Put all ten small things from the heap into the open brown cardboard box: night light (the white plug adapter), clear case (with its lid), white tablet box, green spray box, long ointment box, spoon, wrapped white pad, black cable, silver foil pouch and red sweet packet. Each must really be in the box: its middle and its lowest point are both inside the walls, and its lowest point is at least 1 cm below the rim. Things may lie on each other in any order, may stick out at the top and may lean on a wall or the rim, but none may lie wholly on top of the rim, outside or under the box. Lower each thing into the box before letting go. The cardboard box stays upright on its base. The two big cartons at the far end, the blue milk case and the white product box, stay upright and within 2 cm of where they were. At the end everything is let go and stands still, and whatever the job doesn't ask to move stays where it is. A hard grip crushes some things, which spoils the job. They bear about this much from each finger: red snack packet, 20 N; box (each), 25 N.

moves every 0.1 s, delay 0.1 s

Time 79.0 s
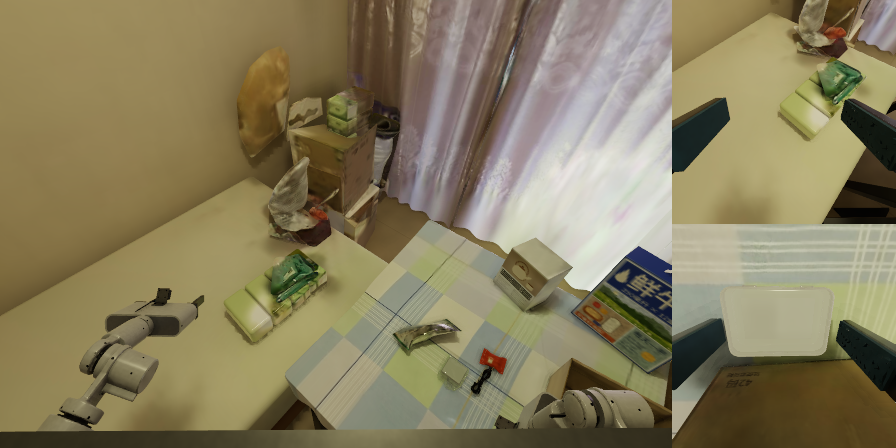C544 R601721295500600500566500576093e613632228 L394684373497565576600504500094e392633243 E500545

R500504501e506499503
R501503501
R500503500
R500503500
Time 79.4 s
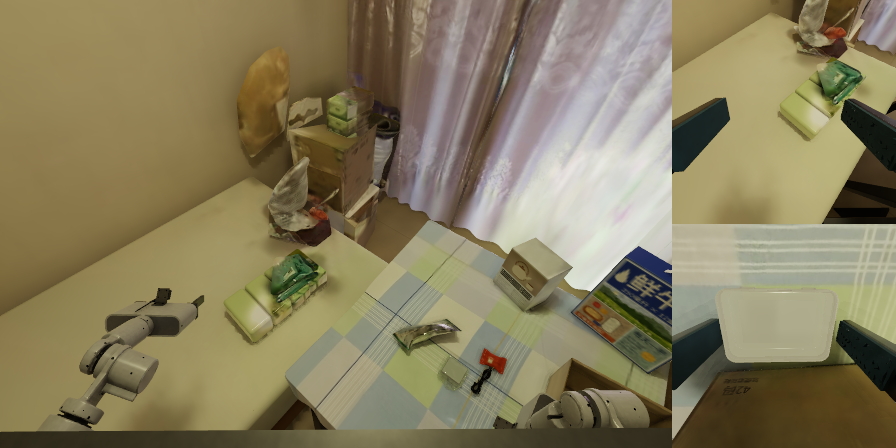C544 R600723295500600500565500576093e614631229 L394684373497565576600504500094e392633243 E500545

R500502500
R500502500
R500502500
R500502500
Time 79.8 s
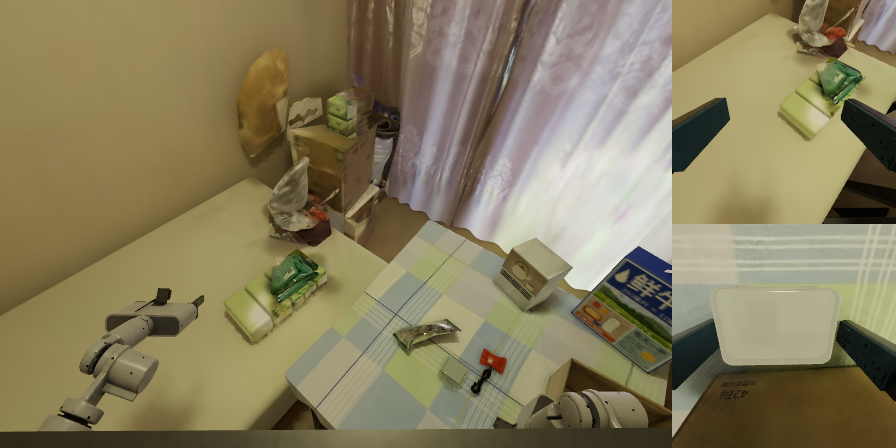C544 R601724295500600500566500576093e614631229 L394684373497565576600504500094e392633243 E500545

R500502500
R500502500
R500502500e505499503
R500502501e505499503
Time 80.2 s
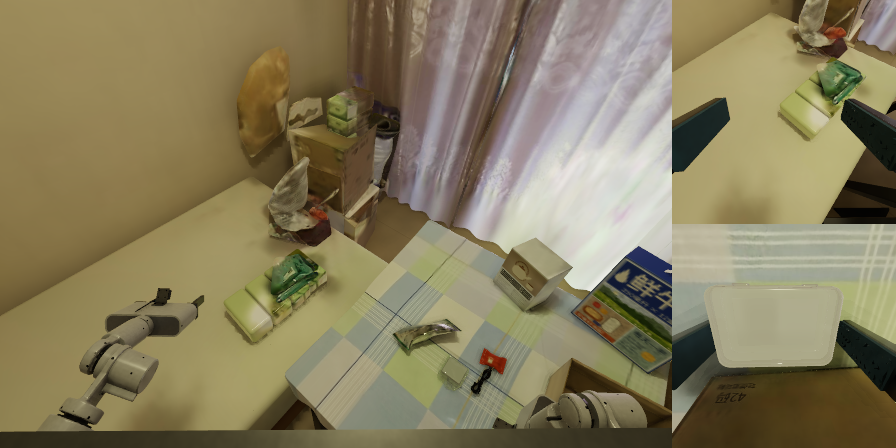C544 R600726295500600500565500576093e614631229 L394684373497565576600504500094e392633243 E500545

R501502501
R500502500
hold
hold
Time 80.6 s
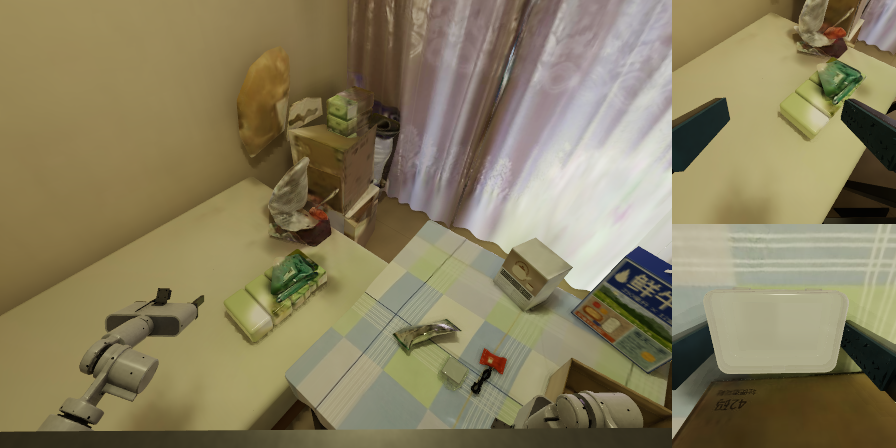C544 R600726295500600500565500576093e615631230 L394684373497565576600504500094e392633243 E500545

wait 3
R500500500500500500495
R500500500500500500495
R500500500500500500493
R500499500500500500493
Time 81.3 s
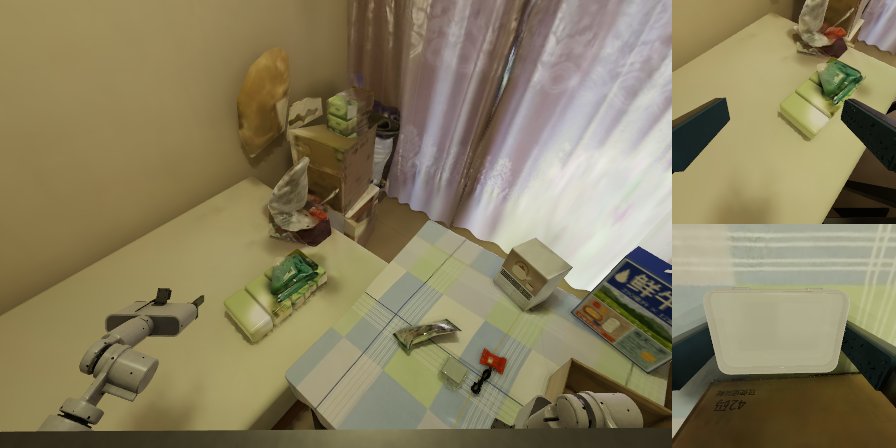C544 R600727295500600500565500576089e615631230 L394684373497565576600504500094e392633243 E500545

R500499500500500500493
R500500501500500500495
R500500500500500500495
R500493500500500500507
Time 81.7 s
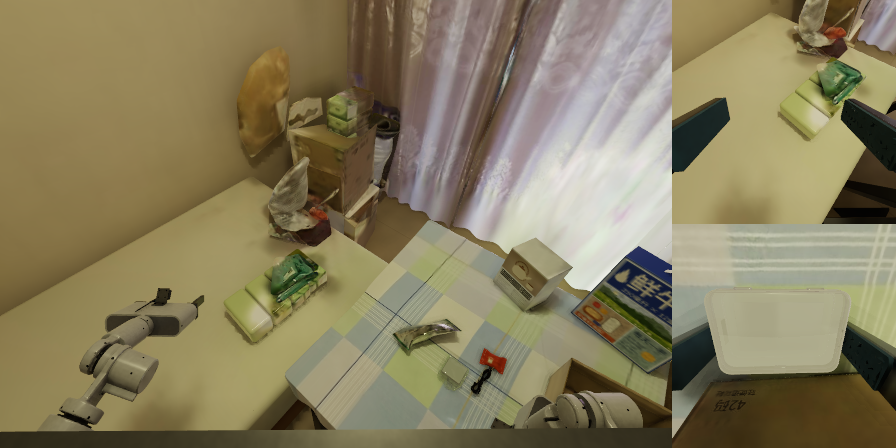C544 R600727295500600500565500576087e615631230 L394684373497565576600504500094e392633243 E500545

R500487500
R500486500
R500486499
R500485500
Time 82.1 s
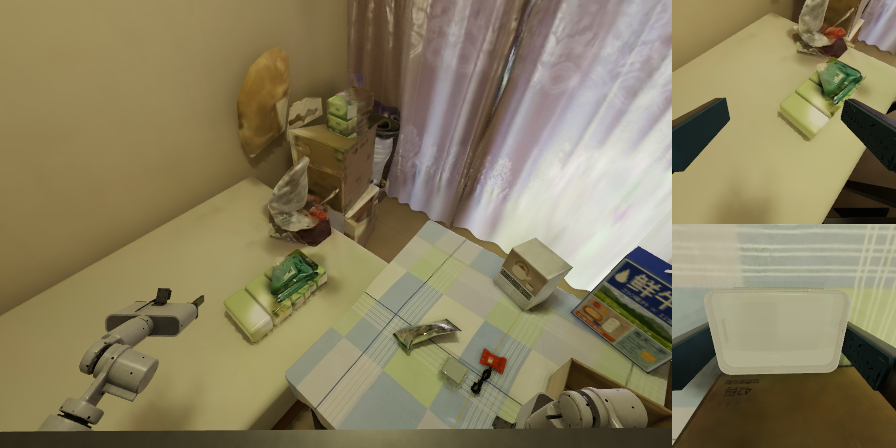C544 R600722295500600500565500576087e616631229 L394684373497565576600504500094e392633243 E500545

R501491500
R501498500
hold
hold
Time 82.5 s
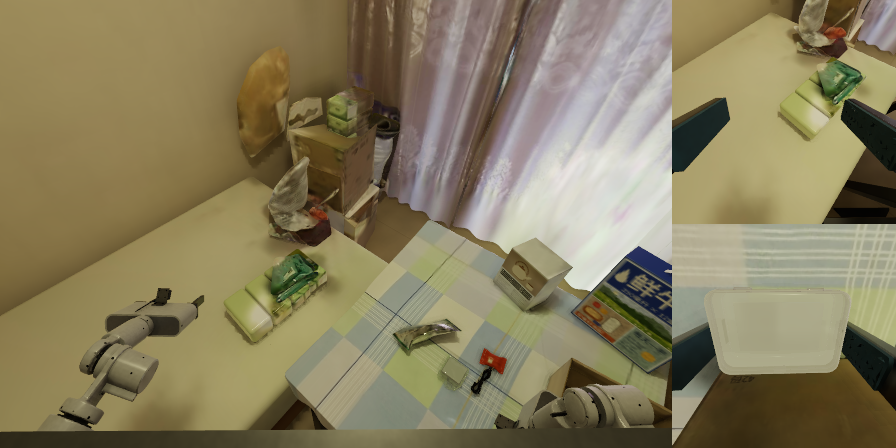C544 R600719295500600501565500576087e617631230 L394684373497565576600504500094e392633243 E500545

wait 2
R507492510e505500509
R525472535501497501500e519498528
R542446560504494502500e534494548
R548427571506492502500e541488556
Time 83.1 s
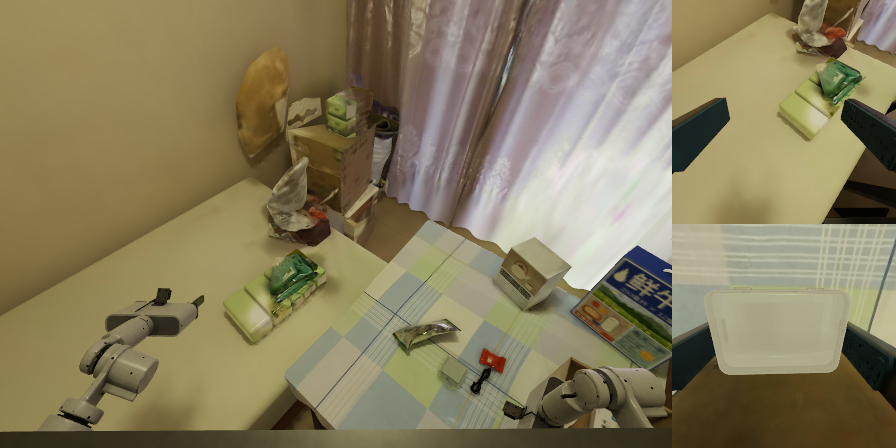C544 R607711304498600501563500578087e621630237 L394684373497565576600504500094e392633243 E500545

R542425561506492502500e537483552
R527446539505494501500e525486534
R511477515502497500500e510493513
R501495503
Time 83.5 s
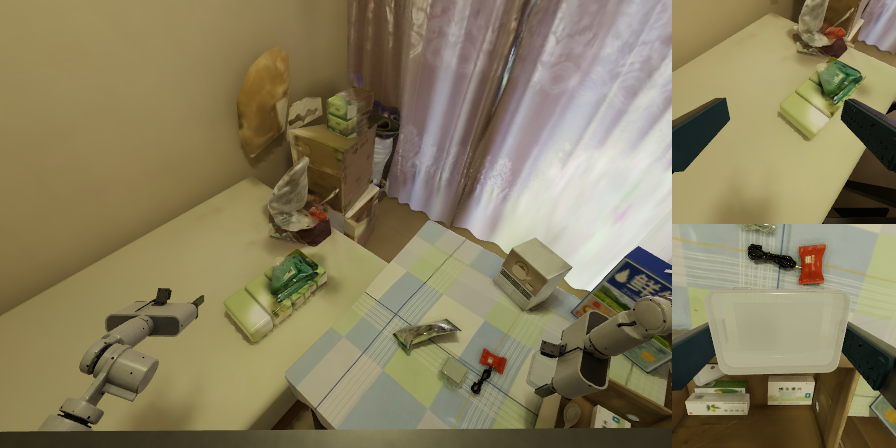C544 R622687326496600509555495583087e634625255 L394684373497565576600504501094e392633243 E500545

hold
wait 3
R527502486496503497500e510496495
R574503460487509491500e527488490
R582499455486510490500e531485490
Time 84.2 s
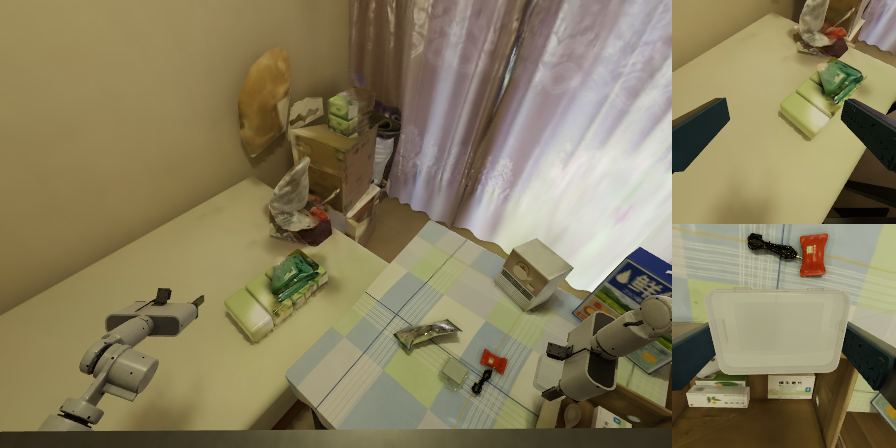C544 R629687321499600503557498582087e636624254 L394684373497565576600504501094e392633243 E500545

R542497477493505495500e516491495
R509499495
hold
hold
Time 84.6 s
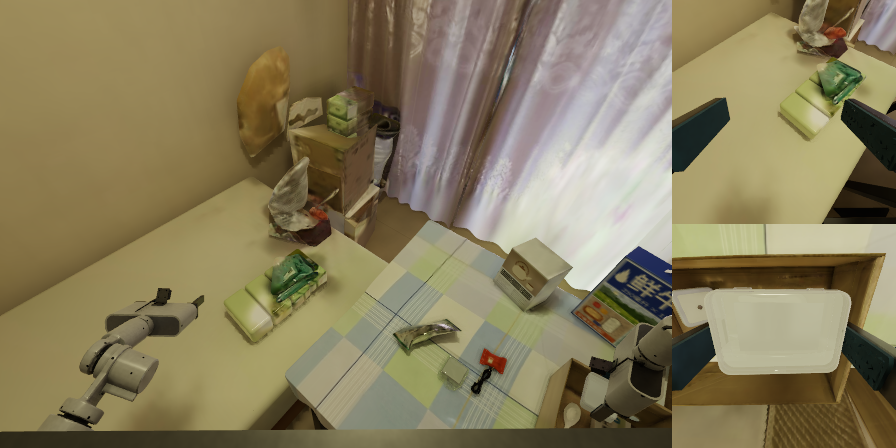C544 R646686313507600494563501578087e643621252 L394684373497565576600504500094e392633243 E500545

hold
R503506499500499501500e500500496
R512524497501498503500e499501489
R524544493503498505500e499503481
R534557484504499505500e498503476
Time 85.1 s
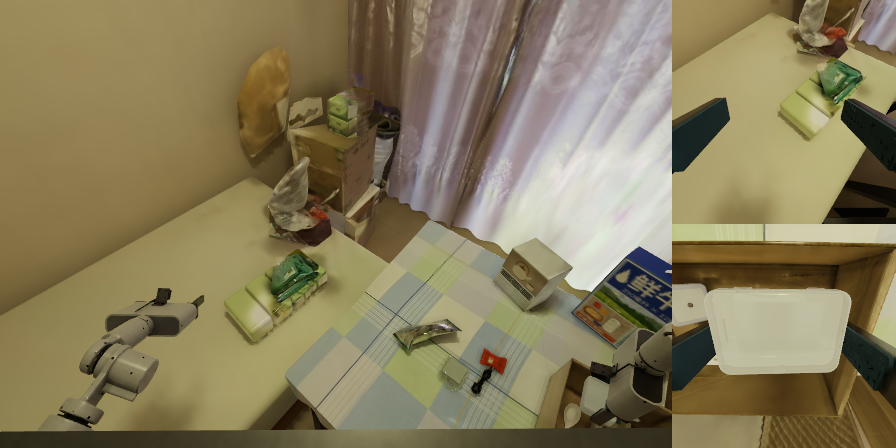C544 R650694312504600495560502580087e643622250 L394684373497565576600504501094e392633243 E500545

R540559475504500503500e498502475
R539549471503501501500e499501479
R527530478e499500487
R511511490e500500495
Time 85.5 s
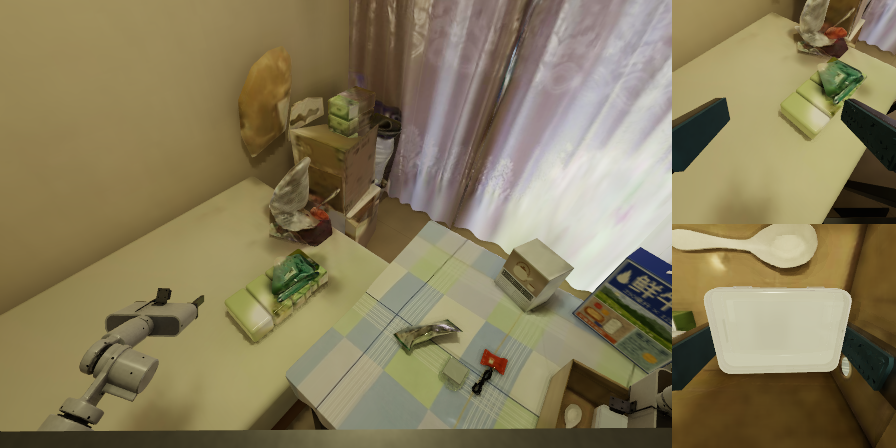C544 R665715303500600499560501580087e643623241 L394684373497565576600504500094e392633243 E500545

R502502498
hold
hold
hold
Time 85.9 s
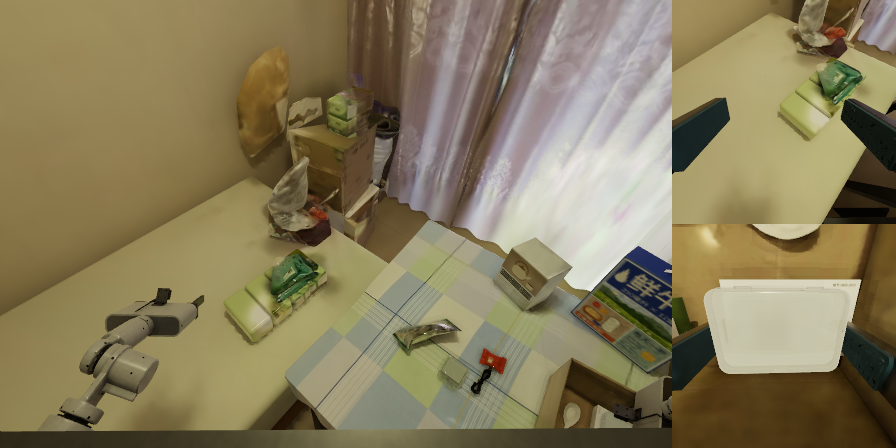C544 R667717301500600499560501580087e643623240 L394684373497565576600504500094e392633243 E500545

R501500500500500499514
R500501500500500499506
R500495500
R500488500
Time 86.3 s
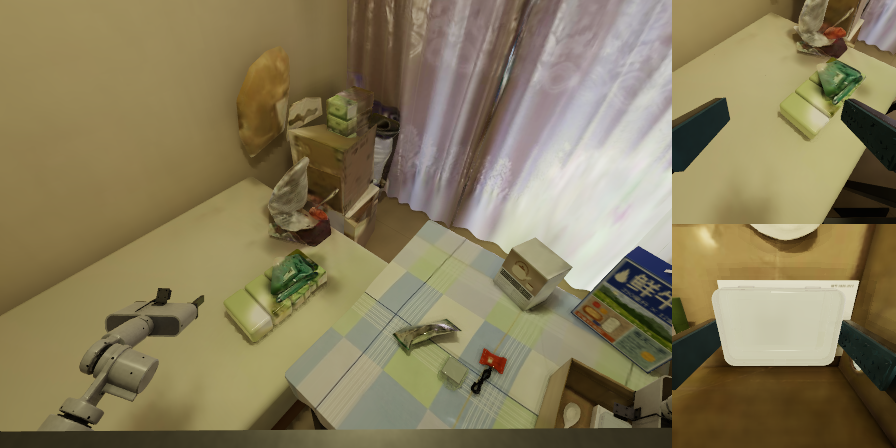C544 R667717302500600500560500580093e643623240 L394684373497565576600504500094e392633243 E500545

R500486500
R501491500
R501496500
hold
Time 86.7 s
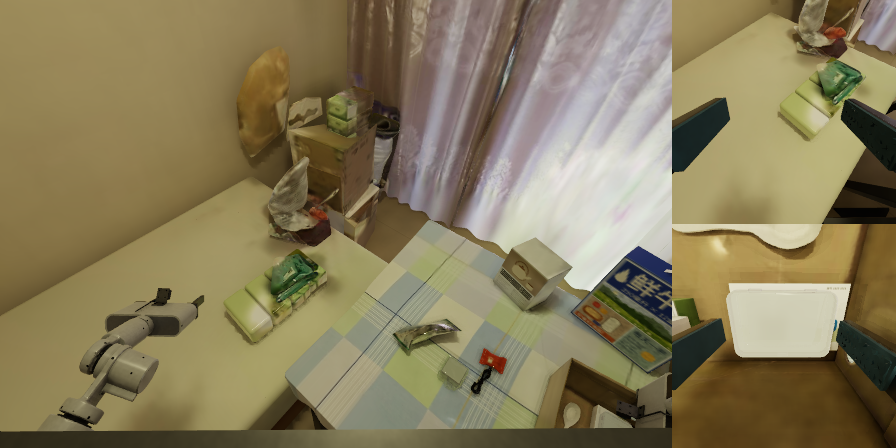C544 R666713302500600500560500580093e644622239 L394684373497565576600504500094e392633243 E500545

hold
hold
R494497504499500500500e499500504
R477489514497500501500e498500516
R460477525494500500500e497500530
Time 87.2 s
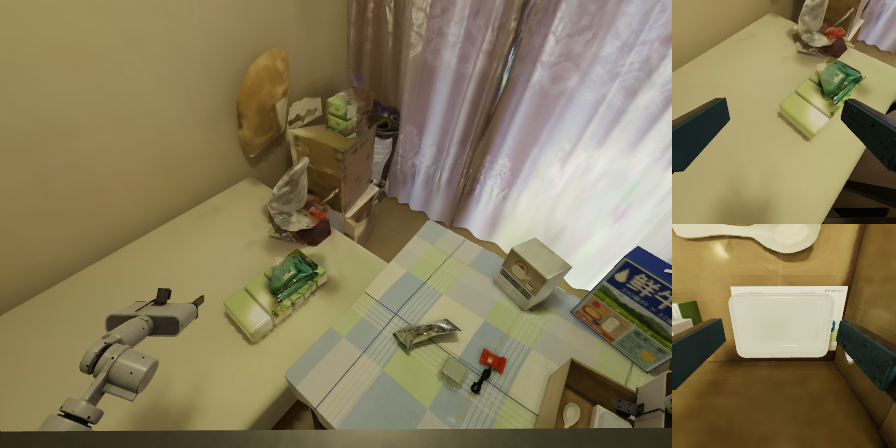C544 R664712303500600498561501580093e643622241 L394684373497565576600504500094e392633243 E500545

R453464532492500497500e496498542
R457453533492500493500e496494549
R467446530494502489500e497490549
R478445525496503487500e497488544
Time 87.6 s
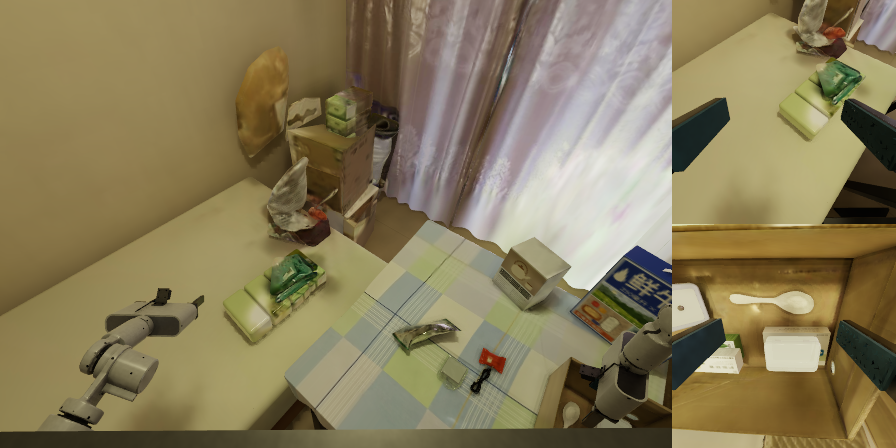C544 R646696314507599487562506578093e642621257 L394684373497565576600504500094e392633243 E500545

R488453518498503488500e498488536
R494470511500502492500e499491522
R498488505500501496500e500496508
R500497501
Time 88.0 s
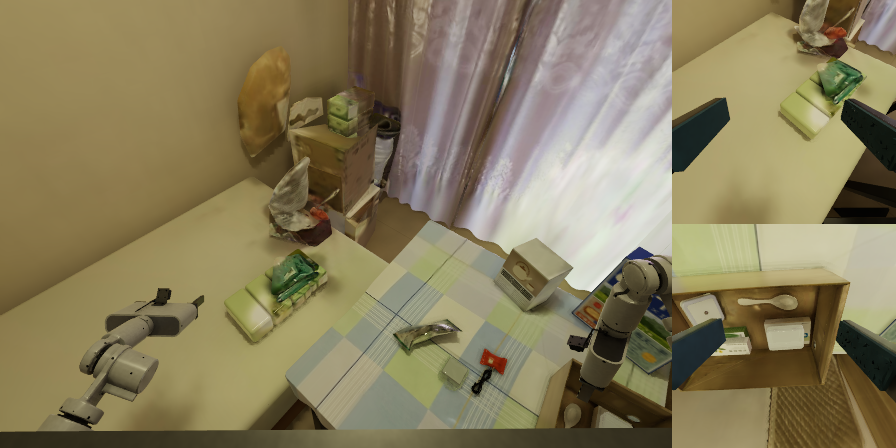C544 R641680321520597484566499575093e641617270 L394684372497565576600504501094e392633243 E500545

hold
hold
hold
R499501504502502500500e498501500
R495505513505508501500e491505502
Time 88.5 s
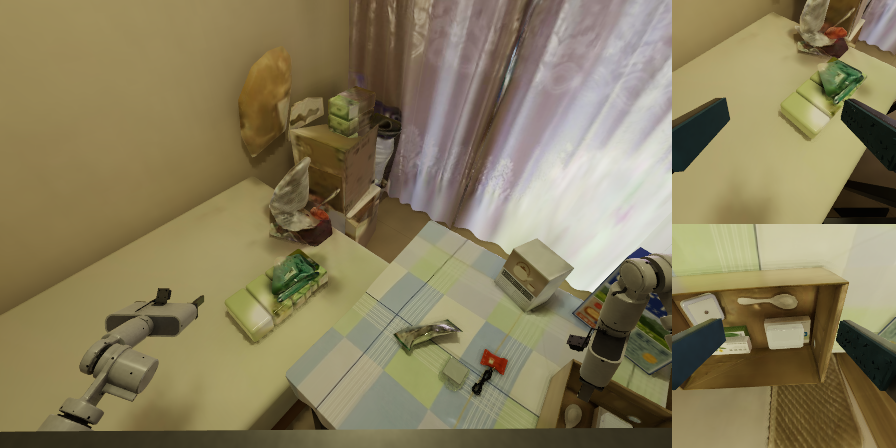C544 R641680321520597484566498575093e640617270 L394684373497565576600504500094e392633243 E500545

R490510524509516501500e481509504
R486514533512525502500e471513507
R484517537514531503500e462514508
R482521537514535503500e456514509
